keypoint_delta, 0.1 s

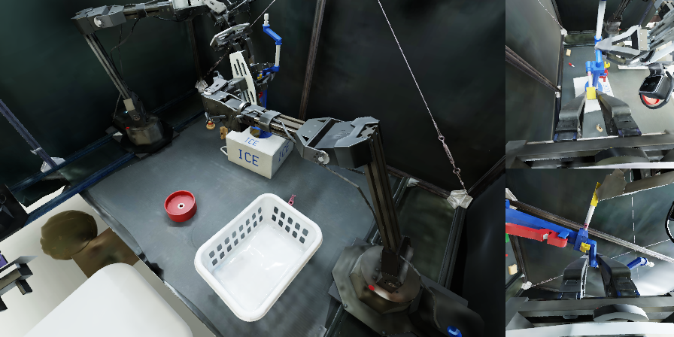R 51 307 665, 65 0 76, -26 -94 23, 12. L -9 330 749, 60 61 -52, -65 -1 -76, 17. Camera 654, 0 73 68, 100 0 0

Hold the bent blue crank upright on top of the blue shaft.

R500500500496489503502512497 L501501499511501512489501486
